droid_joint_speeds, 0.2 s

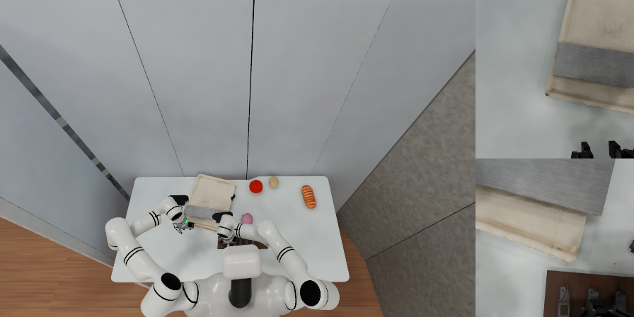R joints 92 128 -155 -38 79 62 67, 291 64 21, 8 0 -100, 7 -100 0, 0. L joints -47 -64 142 94 -78 -64 -53, 333 271 132, 11 0 -99, 1 -100 0, 28. Camera -83 1 1403, 55 1 -84, 0 -100 -1

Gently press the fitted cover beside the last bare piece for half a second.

[-0.01, -0.01, -0.01, -0.02, 0.00, 0.00, 0.01, 1.00, 0.00, 0.00, 0.00, 0.00, 0.00, 0.00, 0.00, 0.55]
